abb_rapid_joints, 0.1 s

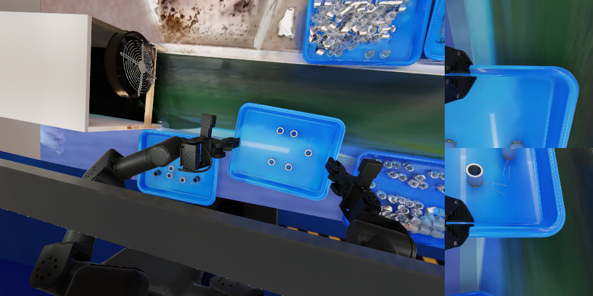R joints 16 -113 47 -110 -121 -1 13, 286 -490 63, 38 24 -89, -15 -94 -31, 3. L joints -44 16 -71 -95 124 28 67, 343 -138 62, 11 -40 -91, -14 -91 39, 5. Camera 453 -329 977, -15 26 -95, 2 -96 -27
T_ROB_R: MoveAbsJ [16.1,-113.4,47.4,-109.6,-121.4,-0.6,13.4], vmax, fine, tool0;
T_ROB_R: g_MoveTo 3.2;
T_ROB_L: MoveAbsJ [-43.8,16.1,-70.8,-94.9,124.5,28.4,67.5], vmax, fine, tool0;
T_ROB_L: g_MoveTo 5.1;

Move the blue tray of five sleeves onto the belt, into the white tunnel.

T_ROB_R: MoveAbsJ [18.6,-109.5,37.0,-103.7,-120.8,7.6,11.7], vmax, fine, tool0;
T_ROB_R: g_MoveTo 0.0;
T_ROB_L: MoveAbsJ [-47.2,14.4,-70.0,-88.2,125.6,31.2,64.8], vmax, fine, tool0;
T_ROB_L: g_MoveTo 0.0;
